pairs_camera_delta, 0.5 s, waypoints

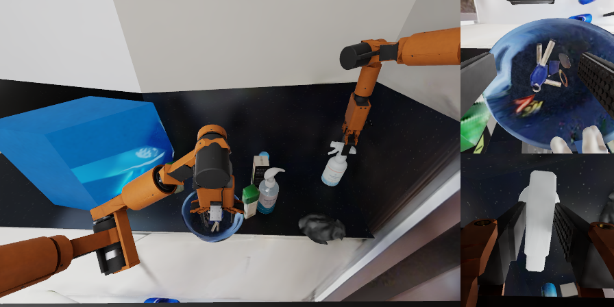R 397 -17 761, 10 73 67, -23 67 -70, 26. L -34 188 628, -1 66 75, -100 -2 0, 72. Base. Camera 701, 1 -71 -70

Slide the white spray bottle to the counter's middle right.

R: position x=-42 y=+25 z=-29 rotation rx=+0.5 ry=-9.3 rz=-9.1 grip=-6 | L: rotation rx=+0.1 ry=+0.2 rz=+0.2 | base forward=-1 left=+0 turn_left=-0.1
